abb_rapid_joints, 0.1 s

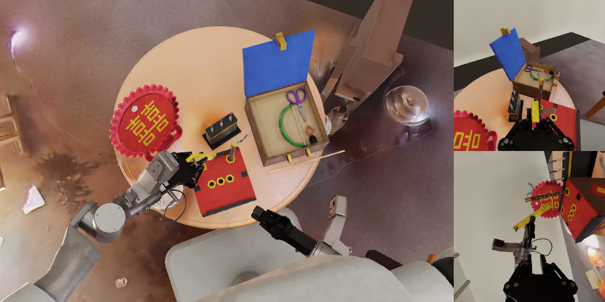R joints -54 27 -22 -107 98 5 36, 190 -64 270, 81 59 -7, -21 18 -96, 17. L joints -29 51 76 -97 -37 -5 -16, 356 9 247, 29 -87 -40, -95 -31 -1, 7. Camera 141 28 1176, 22 -8 -97, -35 -94 0
T_ROB_R: MoveAbsJ [-53.7,27.3,-21.9,-106.9,97.8,4.8,35.5], vmax, fine, tool0;
T_ROB_R: g_MoveTo 16.7;
T_ROB_L: MoveAbsJ [-29.5,50.9,76.2,-97.2,-36.8,-5.0,-15.9], vmax, fine, tool0;
T_ROB_L: g_MoveTo 6.7;

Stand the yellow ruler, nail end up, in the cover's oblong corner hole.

T_ROB_R: g_MoveTo 17.6;
T_ROB_L: MoveAbsJ [-35.7,51.0,76.9,-97.1,-35.1,2.0,-23.7], vmax, fine, tool0;
T_ROB_L: g_MoveTo 0.0;
